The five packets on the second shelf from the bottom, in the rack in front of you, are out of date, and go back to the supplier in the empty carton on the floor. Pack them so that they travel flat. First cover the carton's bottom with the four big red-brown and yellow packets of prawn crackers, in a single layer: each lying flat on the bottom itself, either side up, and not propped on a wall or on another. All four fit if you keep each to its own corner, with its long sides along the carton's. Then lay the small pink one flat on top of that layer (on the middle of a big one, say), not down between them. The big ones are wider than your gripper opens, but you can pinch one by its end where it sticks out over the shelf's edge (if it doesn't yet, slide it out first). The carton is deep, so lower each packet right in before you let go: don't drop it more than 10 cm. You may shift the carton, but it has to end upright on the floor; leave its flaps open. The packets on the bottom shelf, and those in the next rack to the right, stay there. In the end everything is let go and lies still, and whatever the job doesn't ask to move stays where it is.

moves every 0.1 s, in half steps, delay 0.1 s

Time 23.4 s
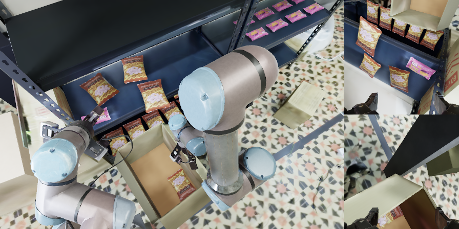C564 R534755310530589467501465406087 L432659322483574565438543435087

R738370594513606480500 L673676600548458453489
R750392596519608481500 L670672594545458454490
R757406596524610481500 L666670588544458453490
R767422594527610483500 L657666585542462452490
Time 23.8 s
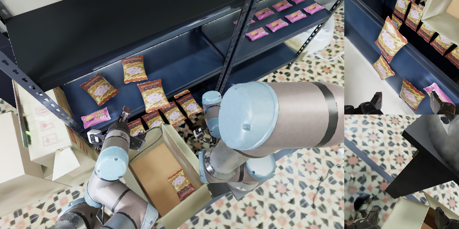C564 R561738323520590461458472414087 L453680336483563576460566437076

R773432593532610483500 L648662584542464452491
R777442593537606486500 L634656588542468452490
R780450592541604488500 L623652592544472451491
R774460586544598490500 L602644598540478451495
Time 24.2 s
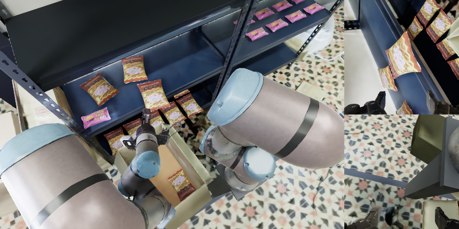C564 R593730336509594466422486438087 L471699347482552584483582445067

R769466584546594491500 L584636602536482454495
R752474577545588492500 L557620606527488458500
R736480573544582494500 L534606609518494462500
R705486563540572497500 L508580607512498473500
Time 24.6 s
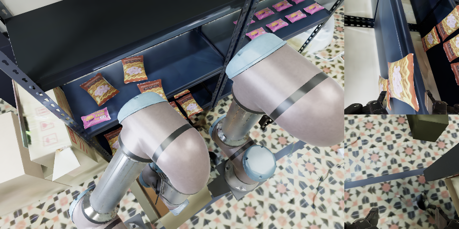C564 R624725347502598482404497472087 L482715360484542589504591458062

R679490556535562498500 L490560603507500483500
R633494540527546501500 L481538590503500490500
R596496529520534502500 L478522574
R559498516512520502500 L483512552
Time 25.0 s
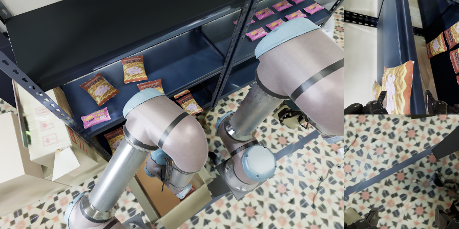C564 R646724354501600497400501498087 L482723372487540591513591462062

R534500509506512501500 L489508533
R516502504504506500500 L492504519
R508502502 L497504510
L498502504
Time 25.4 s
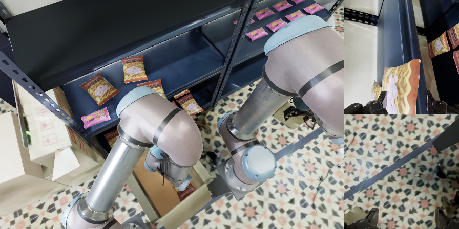C564 R652723355500600501400500505087 L481724377488540591513591462062

hold
hold
hold
hold
L500500500500500500460
